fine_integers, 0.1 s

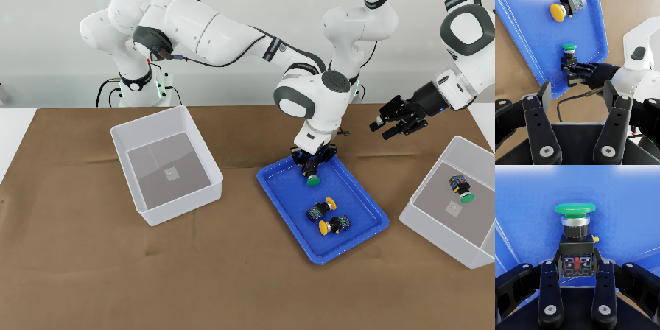R 456 202 24, 1 -1 -100, 8 -100 1, 39. L 489 347 227, 5 -64 -77, 7 -77 64, 61. Camera 1035 -26 874, -57 3 -82, 3 100 2
45586,20224,2382,31321,1271,91,3907,48911,34743,22662,24474,1015,282,6149

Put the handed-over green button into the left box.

45405,20080,2054,31386,1411,-39,11,48832,34706,22590,24474,1024,283,6189
